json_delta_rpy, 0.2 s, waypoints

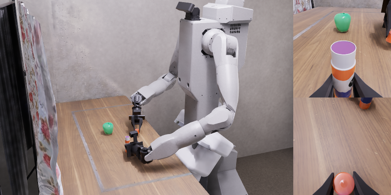R 457 17 49, 21 68 -70, 96 -28 0, 26. L 563 179 45, 20 -96 -17, -98 -20 0, 26. Camera 981 1716 918, -31 -89 -34, -94 33 0

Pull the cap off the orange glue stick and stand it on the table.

{"right": {"position": {"x": -8.4, "y": -8.4, "z": -28.2}, "rotation": {"roll": 0.2, "pitch": 0.5, "yaw": -0.1}, "grip": 0.00}, "left": {"position": {"x": -0.4, "y": -1.0, "z": -0.6}, "rotation": {"roll": -0.7, "pitch": -0.6, "yaw": -0.8}, "grip": 0.00}}
